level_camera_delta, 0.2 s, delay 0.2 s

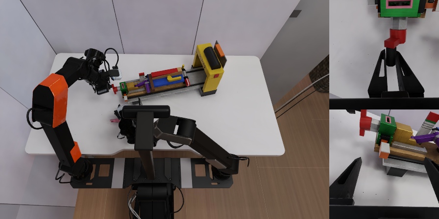R -149 822 454, -20 14 97, 94 -26 23, 96. L -249 790 524, 18 94 29, 26 24 -94, 13. Camera 896, 2 89 46, 100 -2 0

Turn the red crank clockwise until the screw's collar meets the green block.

R500500500500500500501 L504500490499500500495
